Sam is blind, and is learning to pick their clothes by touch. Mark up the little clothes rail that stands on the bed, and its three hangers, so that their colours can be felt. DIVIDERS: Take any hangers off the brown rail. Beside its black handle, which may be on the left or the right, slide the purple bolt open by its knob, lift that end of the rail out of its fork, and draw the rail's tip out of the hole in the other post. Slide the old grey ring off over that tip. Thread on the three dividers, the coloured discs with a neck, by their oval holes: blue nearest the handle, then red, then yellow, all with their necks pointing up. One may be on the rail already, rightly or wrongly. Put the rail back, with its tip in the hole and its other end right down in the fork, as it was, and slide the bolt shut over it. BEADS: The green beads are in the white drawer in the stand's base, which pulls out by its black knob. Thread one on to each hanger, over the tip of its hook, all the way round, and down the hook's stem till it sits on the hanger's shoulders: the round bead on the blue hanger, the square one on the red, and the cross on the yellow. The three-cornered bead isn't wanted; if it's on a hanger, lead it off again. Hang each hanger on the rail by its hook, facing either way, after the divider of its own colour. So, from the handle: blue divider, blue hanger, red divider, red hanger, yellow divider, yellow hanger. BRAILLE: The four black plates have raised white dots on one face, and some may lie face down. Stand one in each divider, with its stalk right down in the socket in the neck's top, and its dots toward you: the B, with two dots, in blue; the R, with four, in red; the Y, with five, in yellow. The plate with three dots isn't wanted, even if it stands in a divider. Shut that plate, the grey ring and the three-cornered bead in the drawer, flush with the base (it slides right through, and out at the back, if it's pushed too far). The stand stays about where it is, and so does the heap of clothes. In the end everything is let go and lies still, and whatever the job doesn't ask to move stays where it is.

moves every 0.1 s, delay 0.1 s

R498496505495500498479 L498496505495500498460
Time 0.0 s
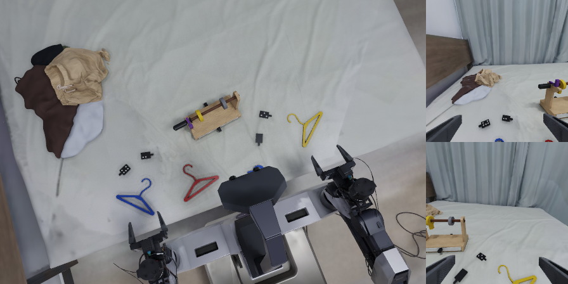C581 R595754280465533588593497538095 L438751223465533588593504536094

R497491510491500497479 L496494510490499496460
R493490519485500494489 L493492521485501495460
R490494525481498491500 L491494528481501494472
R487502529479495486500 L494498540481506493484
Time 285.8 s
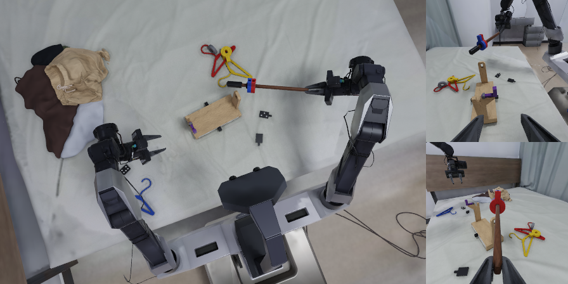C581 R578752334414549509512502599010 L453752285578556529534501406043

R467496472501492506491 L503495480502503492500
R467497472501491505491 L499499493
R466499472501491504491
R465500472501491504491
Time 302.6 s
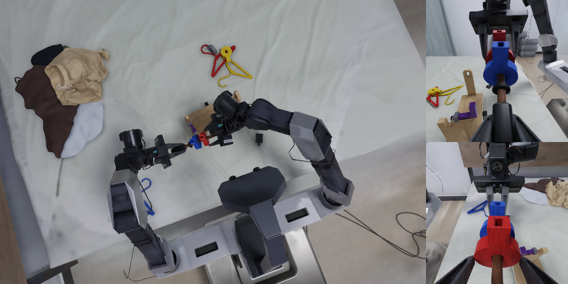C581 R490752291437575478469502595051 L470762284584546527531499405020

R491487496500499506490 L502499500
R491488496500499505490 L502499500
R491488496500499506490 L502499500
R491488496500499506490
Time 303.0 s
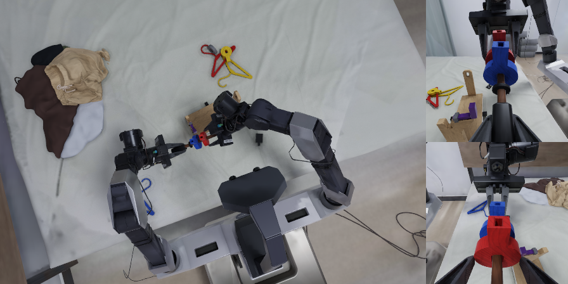C581 R490752291437575478469502595051 L470762284584546527531499405020

R492488496500499506490 L501499500
R492488496500499505490 L502498500
R492488496500498505490 L502498501
R495489498500499506490 L501499501
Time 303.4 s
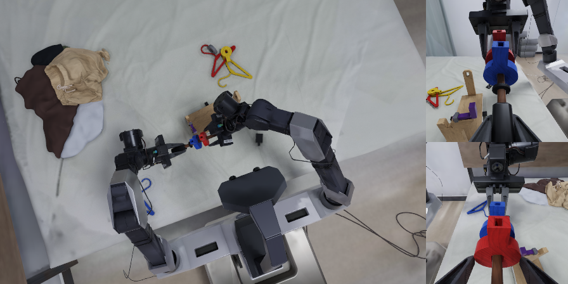C581 R490752291437575478469502595051 L470762284584546527531499405020

R498491500500499507490 L501499500
R503494501499499507490 L501499500
R507497503499499506490 L501498501
R510500505500500505490
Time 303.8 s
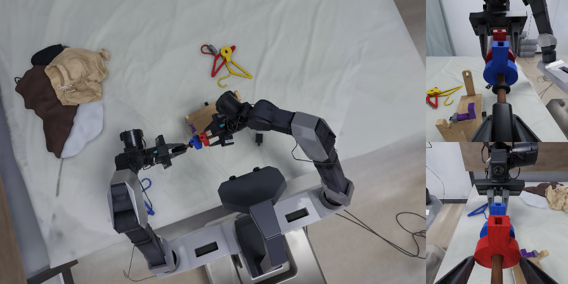C581 R491752291434571476468502595051 L471762284585546527531499405020

R512503507500500504490 L499499501
R514505508500501503490 L498498501
R516507509500501502490 L497498501
R517509510500502502490 L497499501
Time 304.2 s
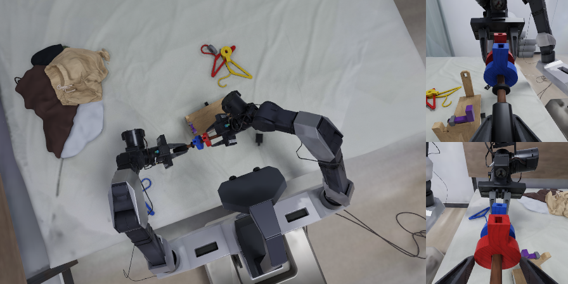C581 R493753291429566474466500594051 L472762284585546526530499404020

R518512511 L496500501
R520514512500503499490 L495500501
R521516513500503499490 L494500501
R522519514500503498490 L494500501
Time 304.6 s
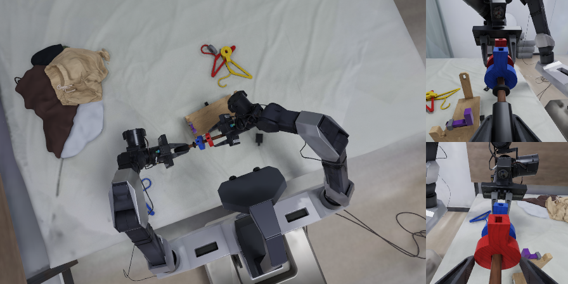C581 R495755291425560472464499593051 L473762284586545525529499404020

R522521514499504497490 L493500500
R521522514499505496490 L493499500
R514517509499503498490 L497495500
R510513505500502497490 L501495500
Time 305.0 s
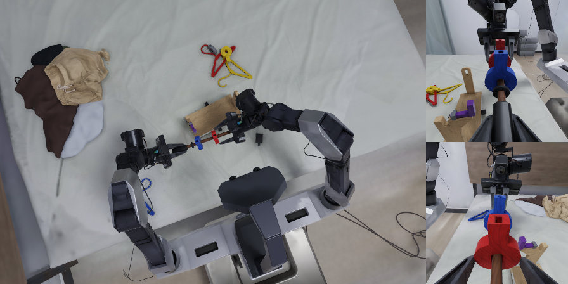C581 R500758294422557473466498594051 L471764284584548526531498405020

R509513505500502496490 L502495500
R508512505500502495490 L502495500
R508512505500502495490 L501496500
R508512505500502495490 L500498500
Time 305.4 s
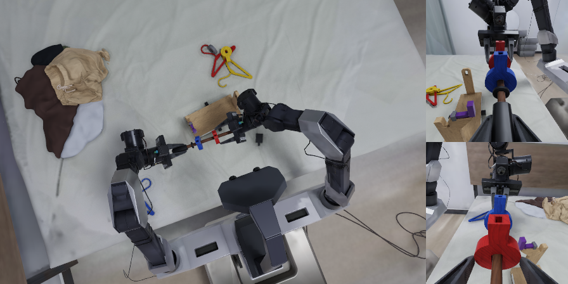C581 R500759294422556472465498594051 L471763284584547527531498405020

R508512505500503495490
R506510505500502496490
R504507504500502497490
R503506504
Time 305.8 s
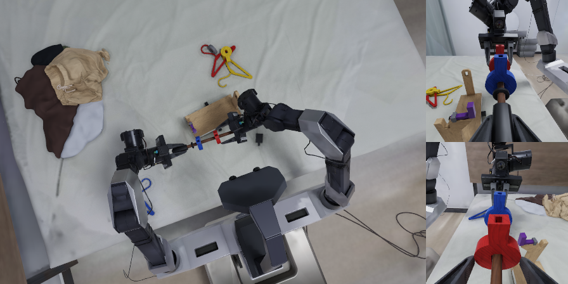C581 R501760294423558473466499594051 L471763284584547527531499405020

R503506504
R503505503
R503502502
R503499501
R503498501
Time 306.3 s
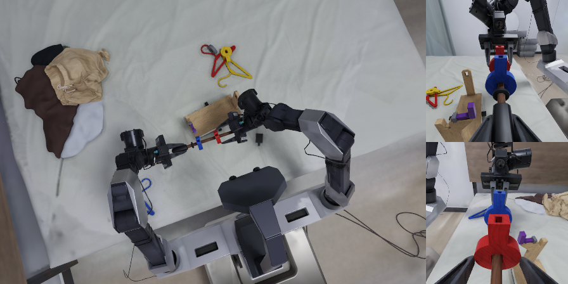C581 R502761294423559473467499594051 L471763284584547527531499405020

R501497501
R500498501500500500517
R500498500500500500517
R499497499500499501512
